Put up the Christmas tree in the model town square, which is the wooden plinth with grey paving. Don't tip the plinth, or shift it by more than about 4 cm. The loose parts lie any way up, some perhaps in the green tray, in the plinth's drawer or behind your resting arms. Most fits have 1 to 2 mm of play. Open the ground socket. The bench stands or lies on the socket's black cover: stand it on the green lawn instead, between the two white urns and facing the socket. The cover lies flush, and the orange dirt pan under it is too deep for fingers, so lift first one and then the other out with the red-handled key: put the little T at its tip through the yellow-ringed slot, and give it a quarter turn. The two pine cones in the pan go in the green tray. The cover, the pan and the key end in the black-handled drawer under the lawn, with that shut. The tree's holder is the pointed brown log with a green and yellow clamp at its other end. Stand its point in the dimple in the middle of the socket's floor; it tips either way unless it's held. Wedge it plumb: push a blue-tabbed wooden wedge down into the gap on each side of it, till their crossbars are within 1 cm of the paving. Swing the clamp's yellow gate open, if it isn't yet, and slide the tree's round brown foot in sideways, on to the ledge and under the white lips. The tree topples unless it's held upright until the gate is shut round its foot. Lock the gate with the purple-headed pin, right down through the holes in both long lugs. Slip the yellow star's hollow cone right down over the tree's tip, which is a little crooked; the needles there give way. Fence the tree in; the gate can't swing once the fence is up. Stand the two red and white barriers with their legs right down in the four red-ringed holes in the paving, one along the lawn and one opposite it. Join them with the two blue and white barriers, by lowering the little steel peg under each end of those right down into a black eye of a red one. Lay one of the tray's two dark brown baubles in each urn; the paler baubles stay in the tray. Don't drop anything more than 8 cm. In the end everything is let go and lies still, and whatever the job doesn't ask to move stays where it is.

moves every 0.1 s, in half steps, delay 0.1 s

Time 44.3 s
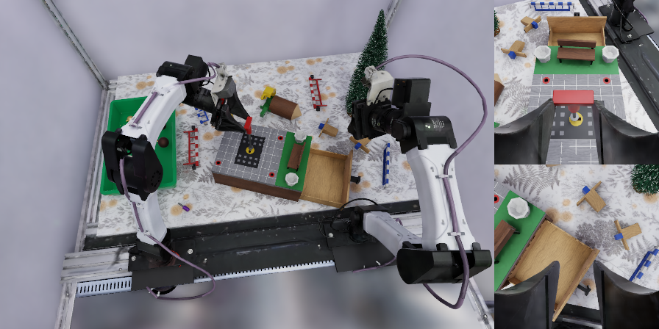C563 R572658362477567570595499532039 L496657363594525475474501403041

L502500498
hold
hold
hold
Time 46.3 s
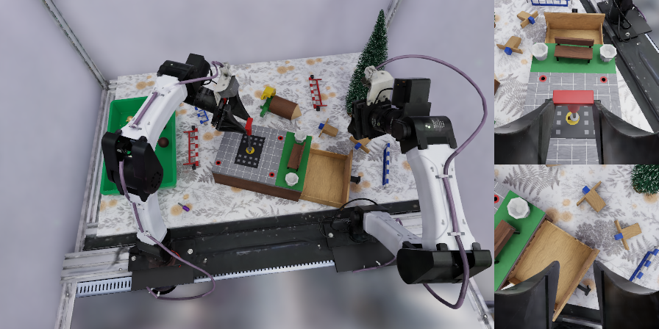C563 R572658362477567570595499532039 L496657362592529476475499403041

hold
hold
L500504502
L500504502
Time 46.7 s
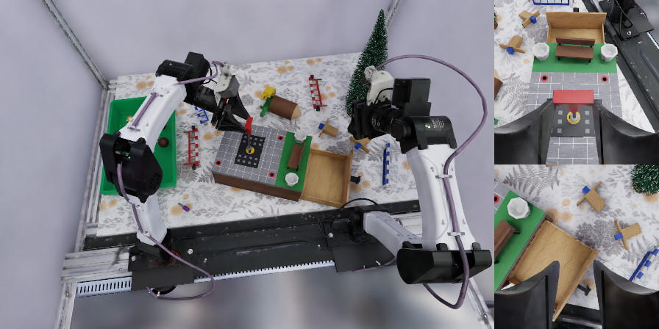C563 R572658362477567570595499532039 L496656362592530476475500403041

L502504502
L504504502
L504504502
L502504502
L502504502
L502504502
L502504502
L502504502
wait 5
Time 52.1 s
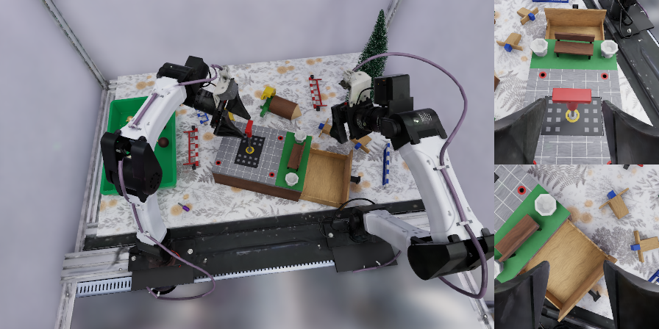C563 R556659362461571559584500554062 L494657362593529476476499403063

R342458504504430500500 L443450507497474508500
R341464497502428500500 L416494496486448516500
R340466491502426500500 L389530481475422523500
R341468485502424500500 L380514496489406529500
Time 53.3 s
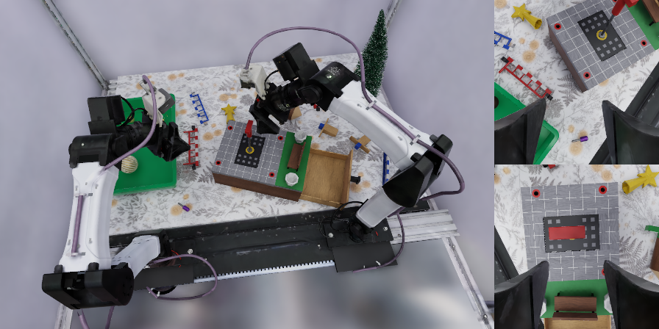C563 R505654364434572521528499596062 L448653347557554562578489438063

R491496489500492502500 L361542482477402527500
R491496489500492502500 L367536484479408526500
R491496489500492502500 L388528491483426522500
R491496489500492502500 L406526497485440520500
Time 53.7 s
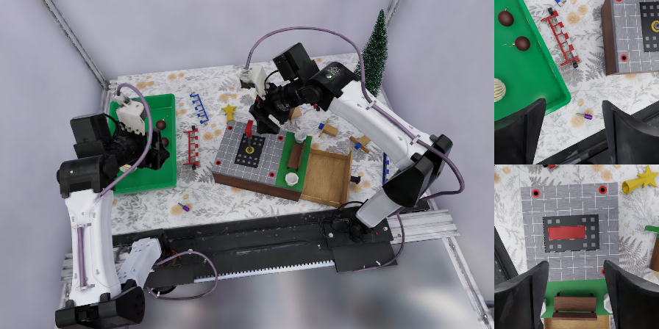C563 R505654363433572520528499596062 L433656341524563574597493475063

R491496491500494502500 L435518508492460515500
R493496493 L453510519496476514500
R496498498 L465506522499484512500
L471504523501488512500
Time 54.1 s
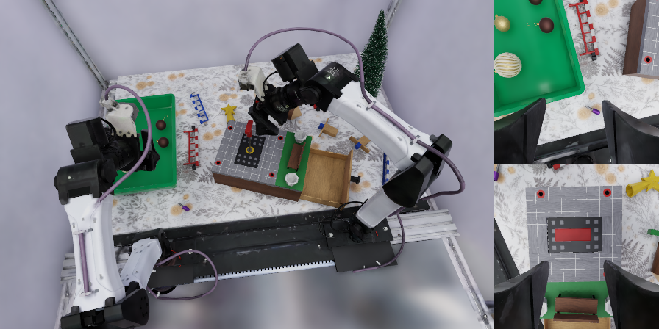C563 R503654362432571518525499597062 L428657340513566574599495487063

L473504523501490510500
L475504523501490510500
L475504523501492510500
L475504523501492510500
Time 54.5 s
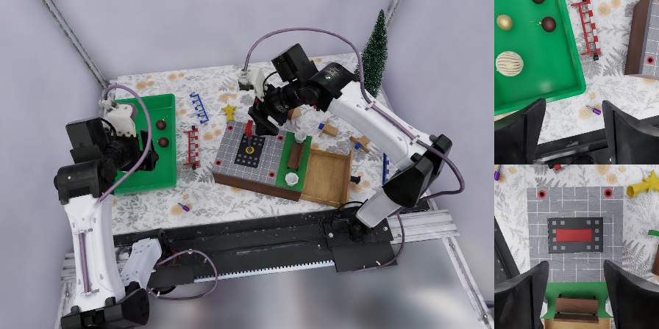C563 R503654362432571518525499597062 L427657340512566574599495489063

L477502523501492508500
L484500520501494508500
L488500515502496504500
L495498507
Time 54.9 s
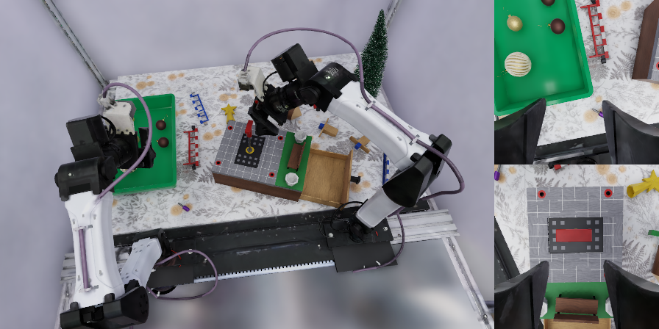C563 R503654362432571518525499597062 L424658343506566575600499492063

hold
L504496498
L504498496
L504498496
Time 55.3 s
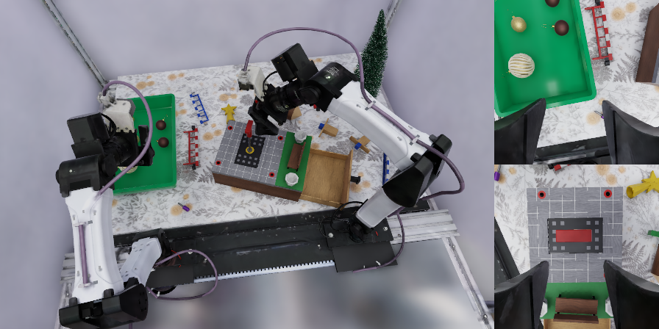C563 R503654362432571518525499597062 L424658343506566575600500493063

L502498496
L502500496
hold
L504502498
L504502498
L504502498
R483508508504504500500
R462516516508506503500
R454526517508506501500
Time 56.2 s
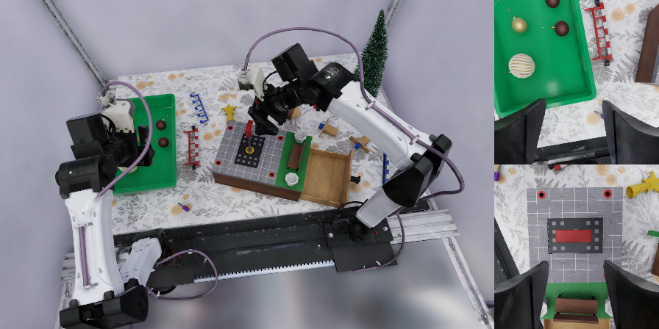C563 R502654363432571519525498597062 L424658343506565575600500493063

R454536515504506500500
R468542512
R479544510496506498500
R492538501495504495500
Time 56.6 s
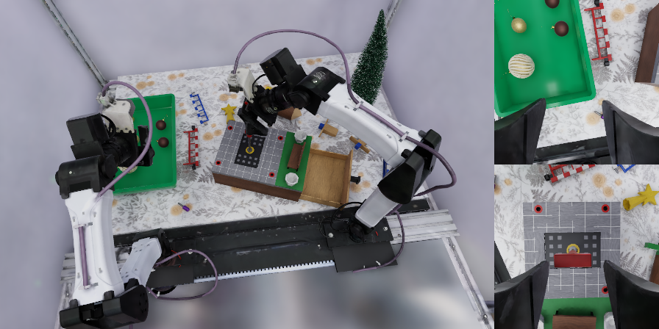C563 R496657365431570521526496597062 L424658343506565575600499493063

R499532494495502493500
R501528492495502493500
R503524490495502493500
R503524492495502493500
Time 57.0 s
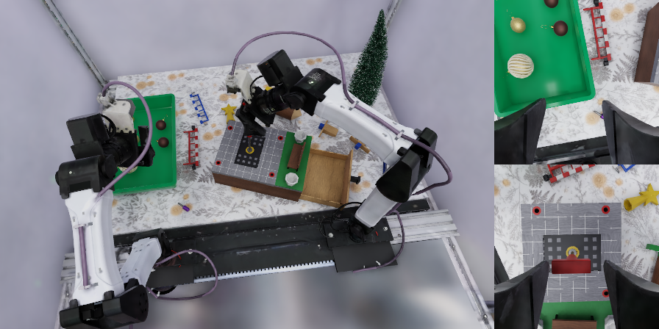C563 R495658365432570521526497597062 L424658343506566575600499493063

R503524492495502493500
R505524493496502496500
R505522493496502496500
R505520493496502496500
R502508496
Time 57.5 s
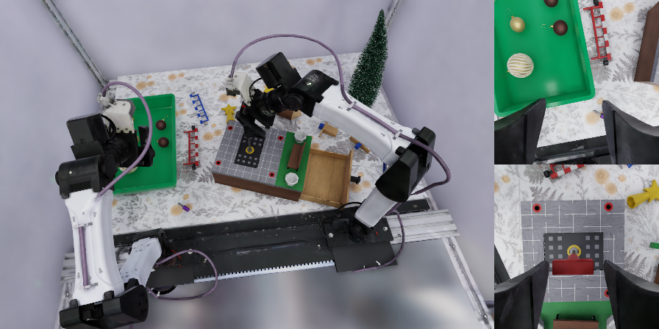C563 R496661364433572519526498597062 L424658343506566575600499493063

hold
hold
hold
hold
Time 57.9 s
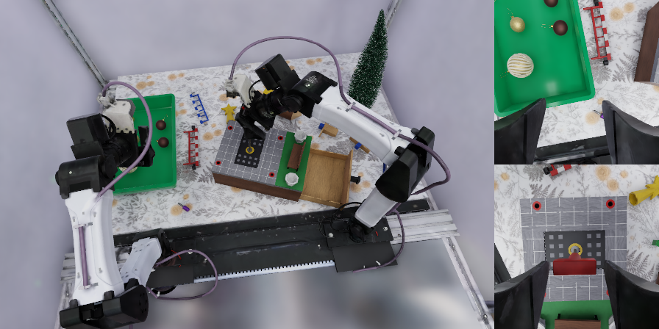C563 R496662364434572520526498596062 L424658343506566575600499493063

hold
R500496500
R500496500502500502460
R500496500502500502460
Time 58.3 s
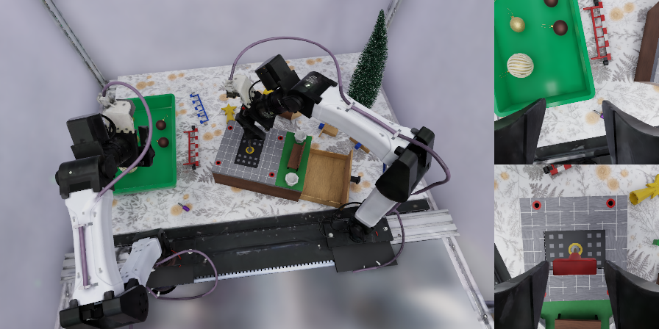C563 R496662364434573520527498596052 L424658343506566575600499493063

R500494500502500502460
R500494500502500502460
R500494500502500502460
R500494500502500502460
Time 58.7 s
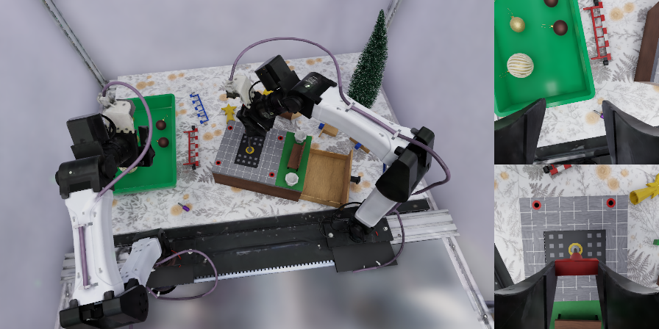C563 R496662364434572520527498596042 L424658343506566575600499493063

R500494500
R500494500
R498494500
R498494500
R498494502
R498496502
R498496502
R498496502
R498496502
R498496502
R500496502
R498496500
R498496500
R499496512502526500490
R501496522504552500490
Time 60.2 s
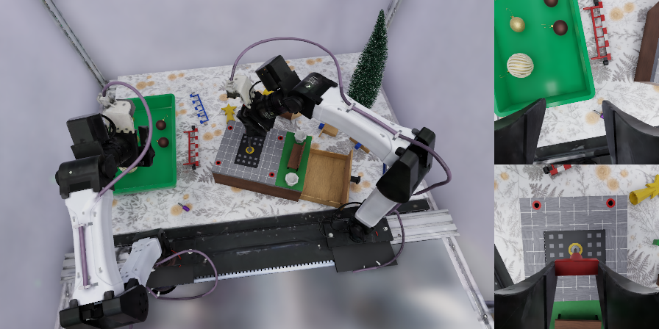C563 R496662364434572521528498596042 L424658343506566575600499492063

R503496523504572502490
R505498523504582504490
R516504520502586500490
R524512517498588498490
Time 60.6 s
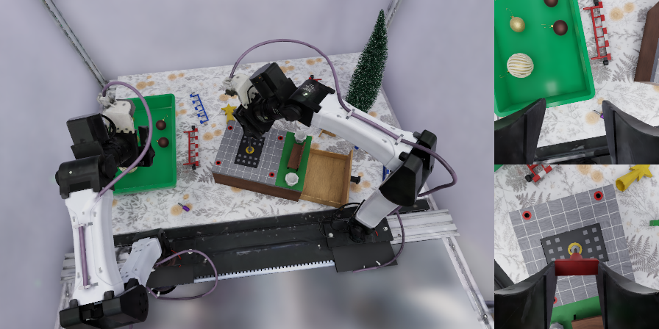C563 R496662364445573540556497583042 L424658343506566575600499493063

R528514515498590496490
R528514515496590496490
R531514514497590494490
R530516516497590492490
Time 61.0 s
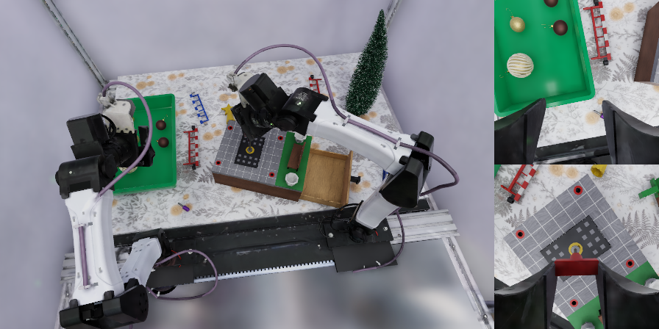C563 R497660364461572558582499557042 L424658343506566575600499493063

R533522512497590488490
R539526509496590483490
R529520509500580486490
R521516513501572488490
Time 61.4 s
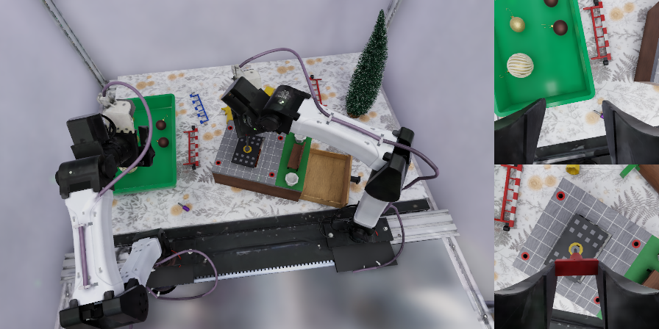C563 R496660364484573566597501523042 L424658343506566575600499492063

R523512511501552488490
R523510511501534488490
R523508509503520488490
R521504509503514488490
